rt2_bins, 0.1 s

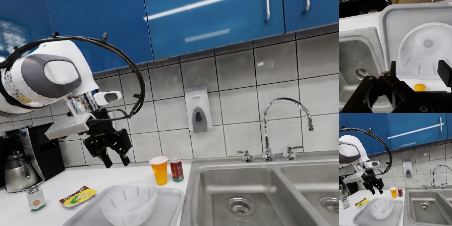R 349 -96 254, 19 -15 -97, 16 98 -12, 65. Camera -64 -371 430, 97 23 -11, 21 -97 -15

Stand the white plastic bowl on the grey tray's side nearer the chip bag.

0 133 136 121 129 132 130 133
